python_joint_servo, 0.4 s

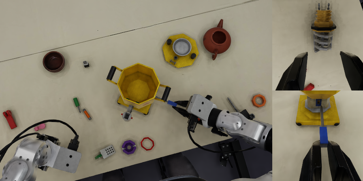R joints -27 -82 64 -23 54 -8 4, 238 -106 47, 53 69 -50, 80 -60 3, 9. L joints -48 101 -58 -27 1 0 -67, 188 246 67, -1 1 -100, -86 51 1, 45. Camera 139 34 833, 21 -5 -98, -22 -97 0
right.servo_j([-0.467, -1.437, 1.119, -0.398, 0.947, -0.145, 0.069])
right.gripper.move(0.009)
left.servo_j([-0.837, 1.761, -1.018, -0.472, 0.013, -0.008, -1.161])
left.gripper.move(0.045)

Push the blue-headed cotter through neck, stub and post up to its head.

right.servo_j([-0.463, -1.434, 1.123, -0.408, 0.952, -0.144, 0.068])
right.gripper.move(0.000)
